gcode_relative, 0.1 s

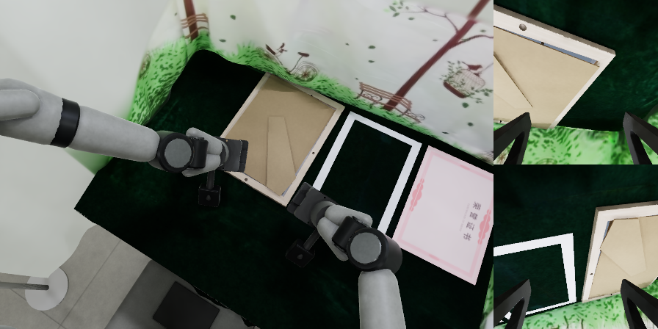R 473 -198 115, 35 23 -91, 0 97 24, 79. L 479 45 119, 38 15 -91, -37 93 0, 79. Camera 237 -164 871, 31 18 -94, 50 -86 0

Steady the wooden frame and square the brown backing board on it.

T1 G91 G1 X-0.7 Y0.4 Z-1.0 A0.0 B0.0 C0.0 S80.5
T2 G91 G1 X0.0 Y0.0 Z0.0 A0.0 B0.0 C0.0 S80.4
